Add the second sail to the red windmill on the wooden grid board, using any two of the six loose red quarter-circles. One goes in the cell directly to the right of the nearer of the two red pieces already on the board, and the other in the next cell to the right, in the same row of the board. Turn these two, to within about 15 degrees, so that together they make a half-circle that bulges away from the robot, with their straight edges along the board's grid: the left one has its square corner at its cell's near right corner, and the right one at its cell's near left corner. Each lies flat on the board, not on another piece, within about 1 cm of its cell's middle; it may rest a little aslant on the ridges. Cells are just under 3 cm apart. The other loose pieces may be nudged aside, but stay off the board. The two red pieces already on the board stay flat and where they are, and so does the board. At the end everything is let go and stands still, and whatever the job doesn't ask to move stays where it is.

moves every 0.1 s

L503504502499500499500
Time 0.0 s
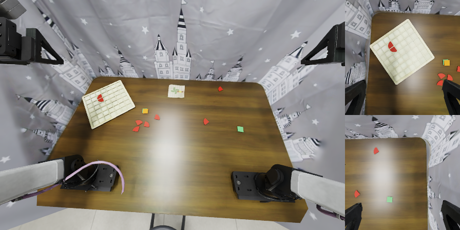C563 R590548310501589545600502496090 L415547316502589546600500497090

L513516505496501498500
L528534509492503496500
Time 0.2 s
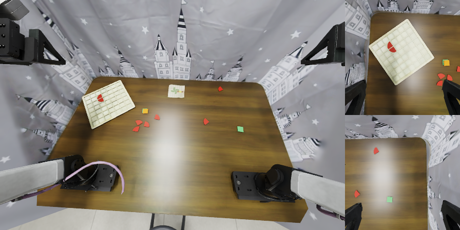C563 R590548310501589545600502496090 L417549317503590544600499495090

L545554510487504495500
L557570506484503495500
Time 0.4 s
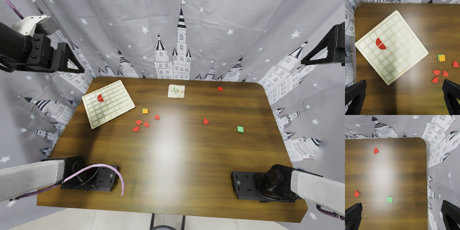C563 R590548310501589545600502496090 L425559318507593536599496490090

L564578498482502497500
L566583485482501499500
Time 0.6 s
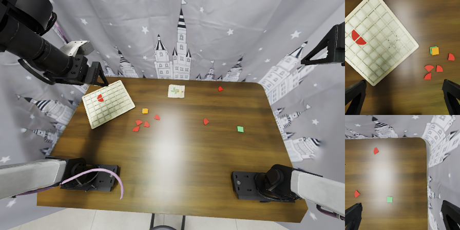C563 R590548310501589545600502496090 L437572316510597524599493485090

L562583473483500502500
L554580462485498505500
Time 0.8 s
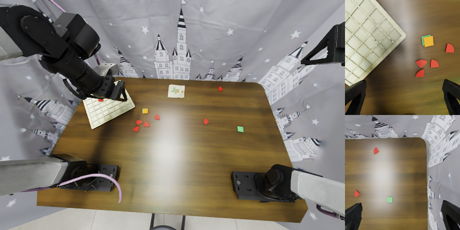C563 R590548310501589545600502496090 L448587310509599512598493481090

L542571456488497507500
L529560457491496508500
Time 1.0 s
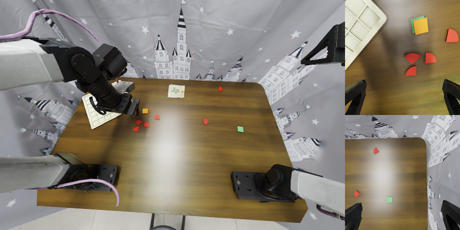C563 R590548310501589545600502496090 L455599301505600504598496478090

L516546464494496508500
L507530477497495506500
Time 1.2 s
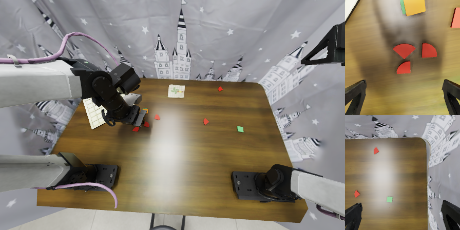C563 R590548310501589545600502496090 L458606295502600501597499478090

L502515490499495504500
L498506497500495503500
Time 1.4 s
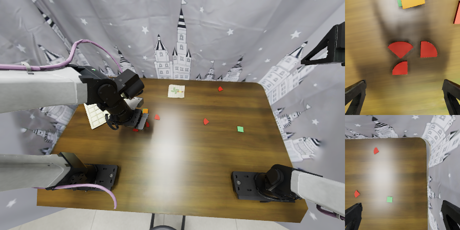C563 R590548310501589545600502496090 L459608294501600501598499480090

L496503498500496503500
L495503495499498503500
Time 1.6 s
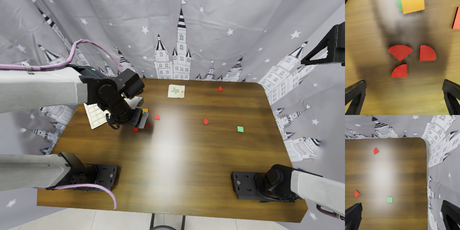C563 R590548310501589545600502496090 L460608295501600503598499481090

L495503494498499503500
L494502493497499504500
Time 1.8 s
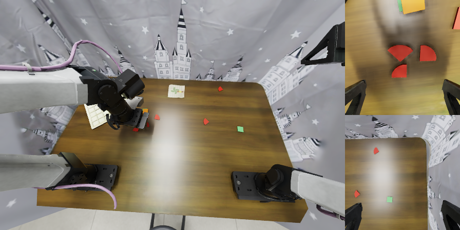C563 R590548310501589545600502496090 L459608295501600503598499482090

L494502494498499503500
L495501494497499503500
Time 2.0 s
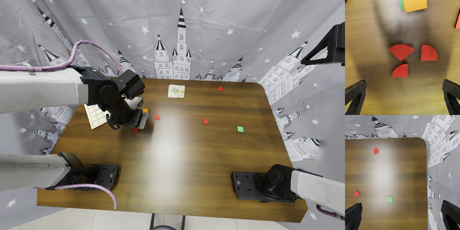C563 R590548310501589545600502496090 L459609295500600502598500482090

L496501495498500502500
L497500496
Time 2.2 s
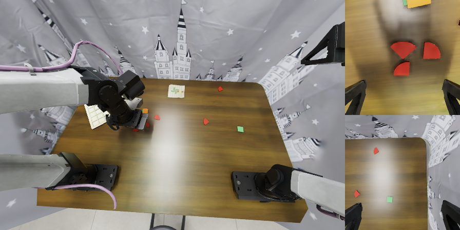C563 R590548310501589545600502496090 L458609294499600501598501482090

L499500498
hold
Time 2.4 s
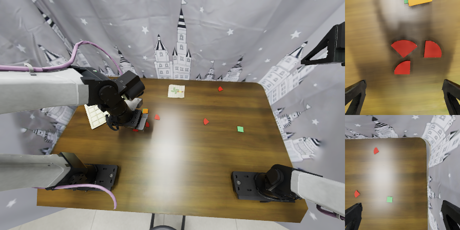C563 R590548310501589545600502496090 L458609294498600501598502482090

hold
hold
hold
